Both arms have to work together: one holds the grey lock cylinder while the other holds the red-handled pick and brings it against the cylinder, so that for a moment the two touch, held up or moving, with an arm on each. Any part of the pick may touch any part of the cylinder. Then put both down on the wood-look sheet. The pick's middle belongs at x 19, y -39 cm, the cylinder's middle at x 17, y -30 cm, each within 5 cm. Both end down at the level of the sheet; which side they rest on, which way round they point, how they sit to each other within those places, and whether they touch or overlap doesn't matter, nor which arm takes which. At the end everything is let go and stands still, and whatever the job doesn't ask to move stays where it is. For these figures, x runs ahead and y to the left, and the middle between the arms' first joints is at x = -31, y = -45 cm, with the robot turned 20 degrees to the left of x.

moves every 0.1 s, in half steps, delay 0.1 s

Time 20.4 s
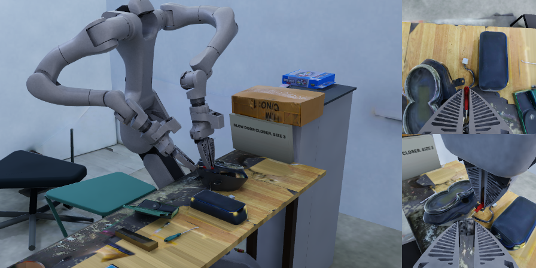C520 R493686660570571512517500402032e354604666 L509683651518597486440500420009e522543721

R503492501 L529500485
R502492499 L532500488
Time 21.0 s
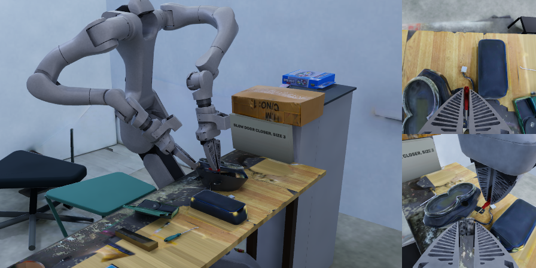C520 R494684660570570512518500402032e355604666 L516683646517597485438499422009e522543720

R500496500 L531508493501506497492
R500496500 L531510491501506497492
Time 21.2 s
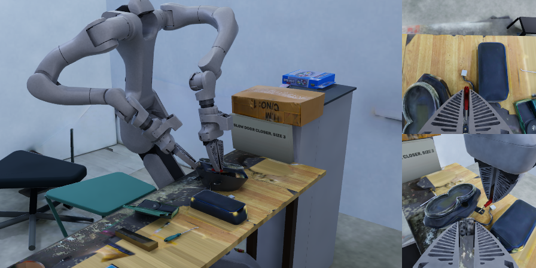C520 R495683660570570512518500402032e355605666 L519683645517597484436499423009e521544720

R500496500 L531510491501508496493
R500496500 L529510492501508496492e503514501
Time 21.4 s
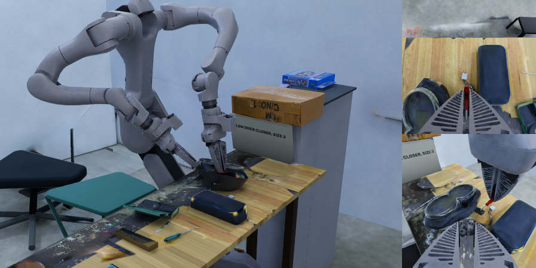C520 R495683660570570512518500402032e355605666 L521684643518597483435499424009e521544720

R502496499500500500490 L528510494501508497493e503516501
R502496499 L528510494501506497492
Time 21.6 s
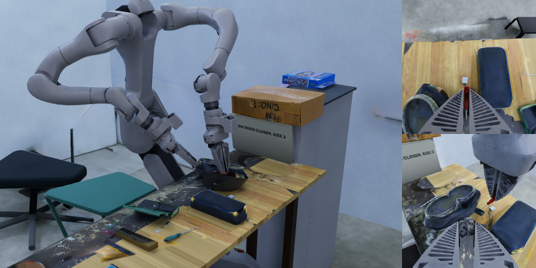C520 R495682660570570512517500402032e355605666 L524684642518597483432500426009e521545719

R502496499 L531510491501508497493
R502496499500498500490 L529510492501508497492
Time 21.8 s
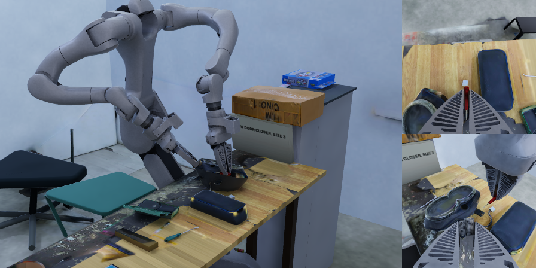C520 R496681660571570512518500402032e355605666 L526685640518597482431500428009e521546719

R502498499 L530512493501508496492
R503498501 L530512493501508496493
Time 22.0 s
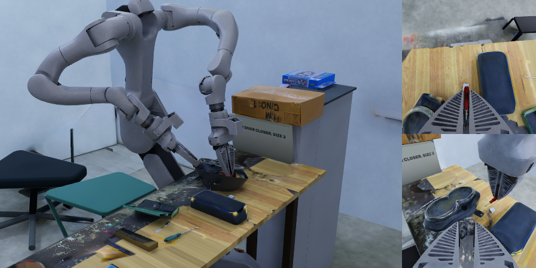C520 R496681660571570513518500402032e356606666 L529686639519596481429500430009e520547718

R503498501 L530512493503508497493
R503498503500498500490 L528512494503508497493
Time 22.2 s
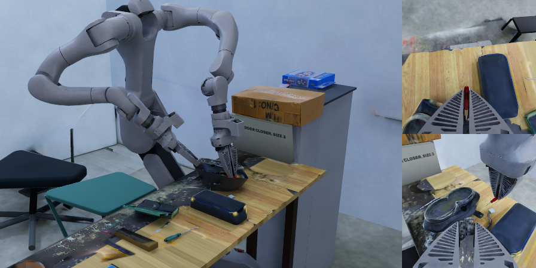C520 R497681659571570513518500402032e356606665 L531686638519596480427500431009e519548717

R503500503 L528514496501508497493e500522500
R503500503 L529518498501508497493e503524501
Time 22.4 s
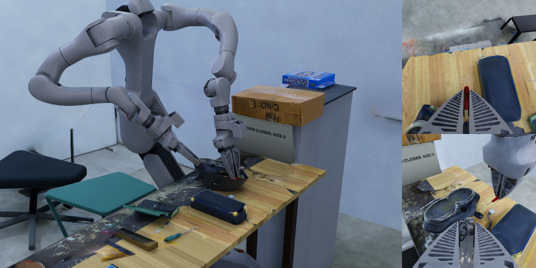C520 R498680660571569513519500402032e356607665 L534687636519596480425501434009e519549717

R503500503 L528520500501506497492
R501500504500498500490 L525518499503506497493
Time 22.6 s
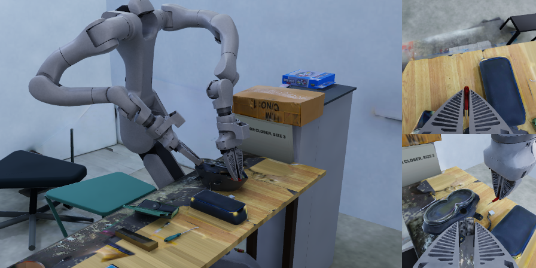C520 R498680659571569513518499402032e357607665 L536689635519596479424501435009e519551716

R504500505 L525520504504504499493
R504500505 L524524506504504499493
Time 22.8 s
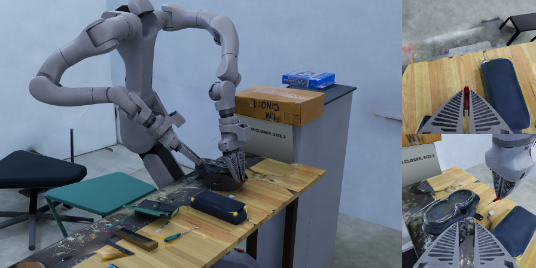C520 R499679660572569513519499402032e357607664 L538690635519596479423501436009e518553716

R503500503502498499490 L525528510
R501502504 L522526509504504499493e501530504
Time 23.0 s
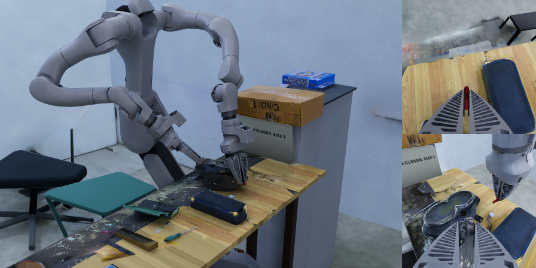C520 R499679660572568514520500402032e358608664 L540692635519596479422502437009e517555715

R503502501 L520528514e504532505
R504502501 L515534522
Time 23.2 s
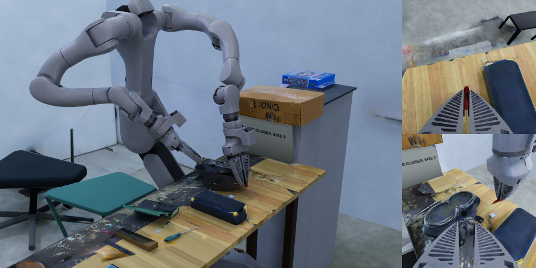C520 R500679660572568514520500402032e358608664 L541694634519596479422502438009e517557715

R503504503 L516532522
R501504504500498500490 L518530519506500498493
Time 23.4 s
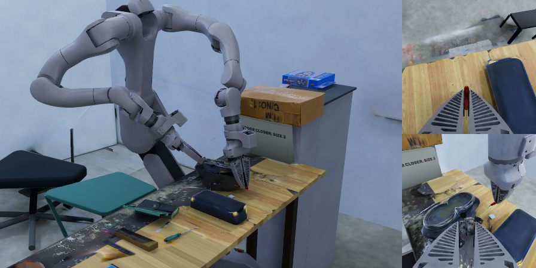C520 R501678660572568514520500402032e358609664 L542697636519596479422502438009e517559715

R499504503 L512520515
R499504503 L507518512e502522506
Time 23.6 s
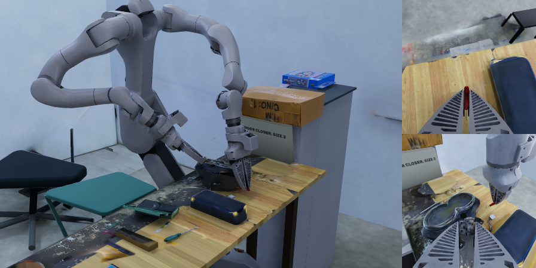C520 R501678660573567515520500402032e359609664 L543699636519596481422503438009e516561714

R499504503 L510520516e505524509
R501502502 L513526523504498501493
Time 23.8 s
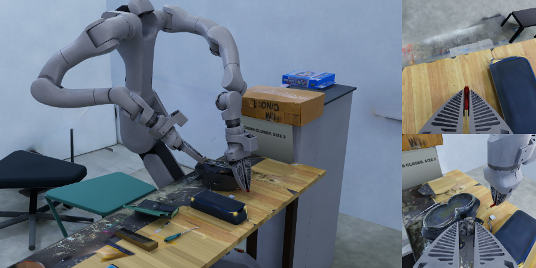C520 R502678660573567515520499402032e359609664 L543700636519596480422503438009e516563715

R501504504 L513522519
R499504504500498500490 L510520516
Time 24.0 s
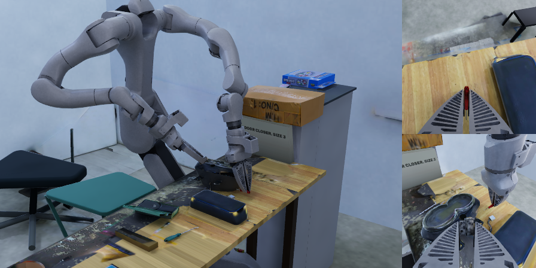C520 R502678660573567515520500402032e359610663 L544702637519596481422503437009e516564715

R499504503 L510518516
R498504501 L509514514504502501493
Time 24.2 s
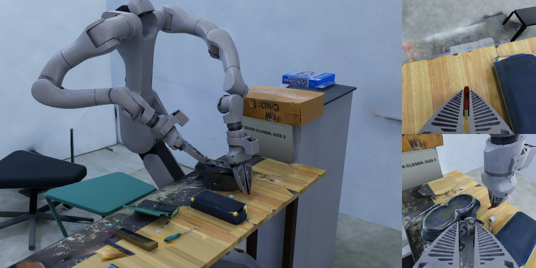C520 R503678660573567515521499402032e359610663 L544703638518596481422503437009e515565714

R496504501 L509514514
R498504501 L509516512e500522506
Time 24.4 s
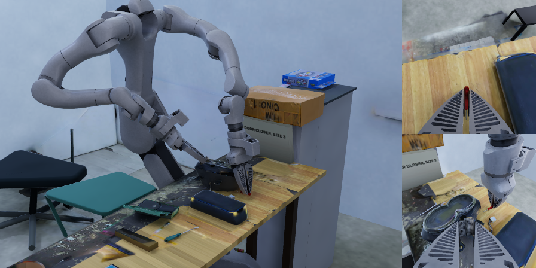C520 R503678661573567515521499402032e359610663 L545704638518597482422502438009e515566714

R498504501 L507516512e503522509
R498504501 L504520522
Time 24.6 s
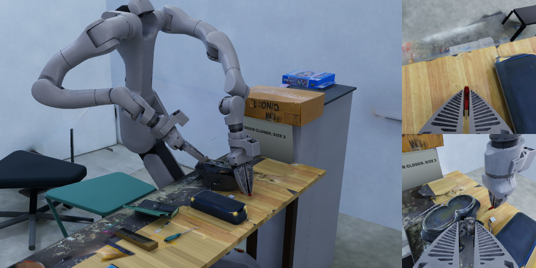C520 R503678660573567515521499402032e360610663 L545705638517597481421502438009e515568714

R497504503 L509514518
R497504503 L511514513
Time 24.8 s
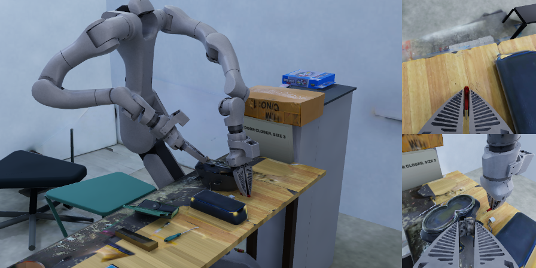C520 R503678660573567515521499402032e360610663 L545706638517597482422502438009e515569715

R497504503501498502490 L511514513
R499504503 L507514512
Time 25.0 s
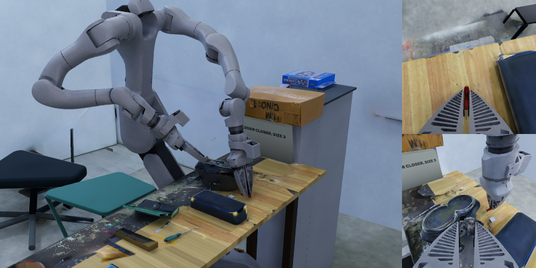C520 R503678661573567516521500402032e360610663 L545707638517597482422502438009e514569714

L507514512
R500502500 L507514512
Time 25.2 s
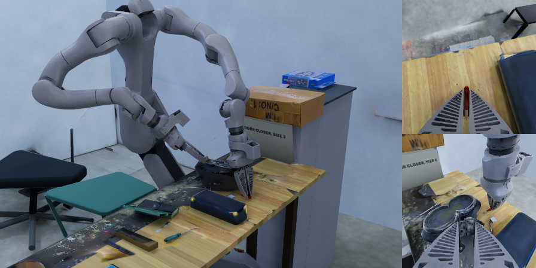C520 R503678661573567516522499402032e360611663 L545708639518597482422502438009e514570714

R501502502 L507514512
R501502502500498500490 L507514512
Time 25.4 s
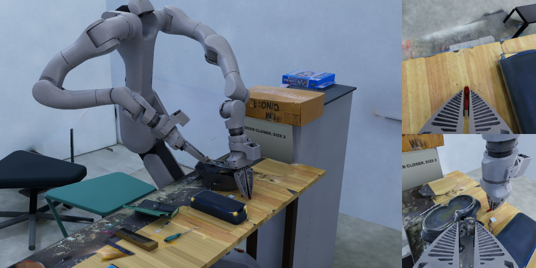C520 R503678660573567516521499402032e360611662 L545709639518597482422502438009e513571714

L507510512
L507508512e499514504
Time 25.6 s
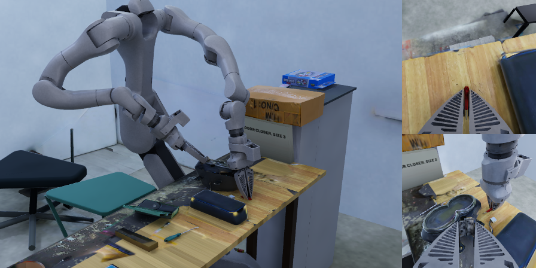C520 R503678661572567516522500402032e360611662 L545709639517597482422502438009e513571714

L507506512e499514504
L506508517
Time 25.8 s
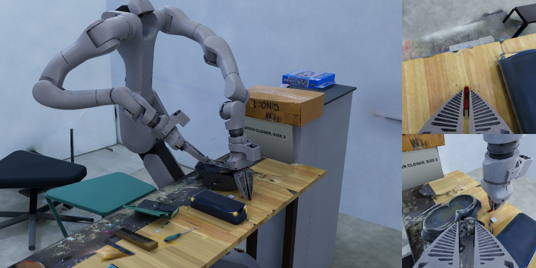C520 R503678661572567516522500403032e360611662 L545710638517597481422502438009e513572714

L507504514
L507504512
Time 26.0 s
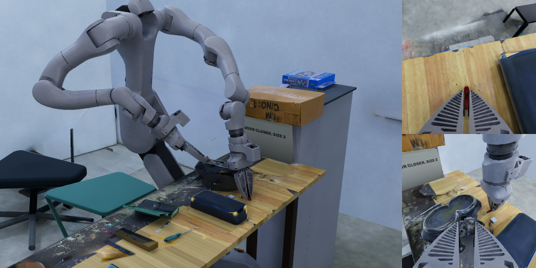C520 R503678661572567516522500403032e360611662 L546710639518597482422503438009e513572714

L505504509
L504502505
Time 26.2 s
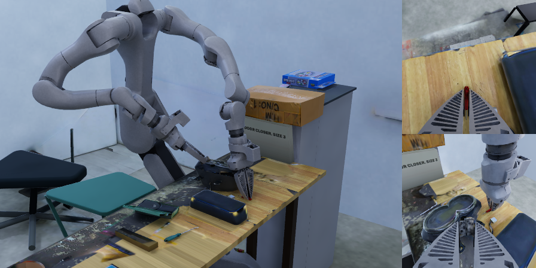C520 R503678661573567516522499403032e360611662 L546710640518597483422503438009e513572714

hold
hold
